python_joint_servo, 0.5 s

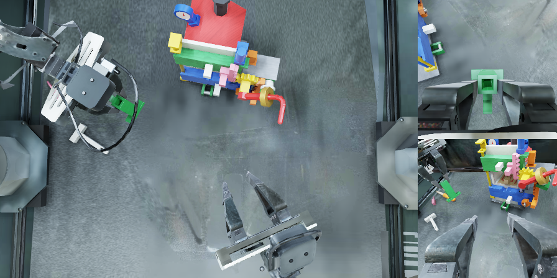R joints 34 16 11 -70 90 131, -31 -44 228, 87 39 -30, 34 -92 -20, 36. L joints 39 -14 36 -34 60 84, 117 171 166, -26 -46 -85, -86 50 -1, 22. Camera 2 -2 719, 8 1 -100, -1 -100 -1
right.servo_j([0.589, 0.284, 0.197, -1.222, 1.568, 2.282])
right.gripper.move(0.036)
left.servo_j([0.674, -0.242, 0.625, -0.586, 1.040, 1.474])
left.gripper.move(0.022)

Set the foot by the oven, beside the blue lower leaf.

right.servo_j([0.488, 0.181, 0.012, -0.881, 1.100, 1.428])
right.gripper.move(0.040)
left.servo_j([0.262, -0.309, 0.625, -0.807, 0.842, 1.300])
left.gripper.move(0.000)
